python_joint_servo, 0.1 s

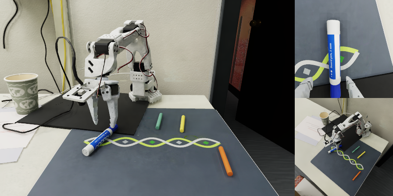R joints 10 18 -5 65 92, 255 -37 50, 23 -2 -97, -17 -98 -2, 32. Camera 654 133 264, -92 -17 -35, -19 98 1
arm.servo_j([0.168, 0.310, -0.086, 1.127, 1.614])
arm.gripper.move(0.032)

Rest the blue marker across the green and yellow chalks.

arm.servo_j([0.174, 0.331, -0.072, 1.094, 1.610])
arm.gripper.move(0.033)
